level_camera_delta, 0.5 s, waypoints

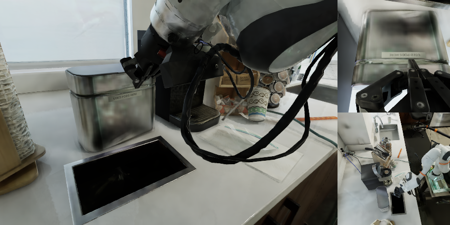R -72 112 414, -47 71 53, -75 0 -66, 0. Camera 319, 2 41 91, 100 -5 0

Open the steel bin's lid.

R472501536500501500501
